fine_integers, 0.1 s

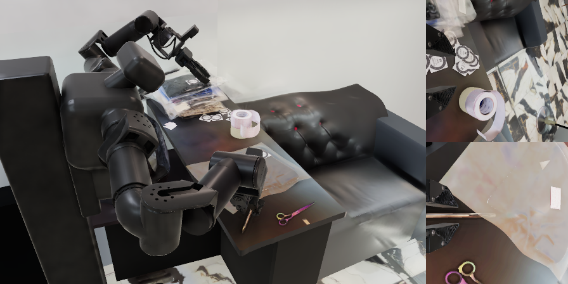R 352 -238 28, 30 39 -87, 79 -62 0, 24. L 403 398 211, 66 -24 -71, -34 -94 0, 45. Camera -24 -1018 844, 26 80 -54, 95 -30 0
35153,-23825,2796,-25496,-12442,-6754,2418,40324,39810,21090,27452,-4816,11351,4499

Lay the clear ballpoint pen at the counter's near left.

35313,-23634,2055,-25471,-12427,-6761,2365,40316,39806,21075,27465,-4817,11339,4520
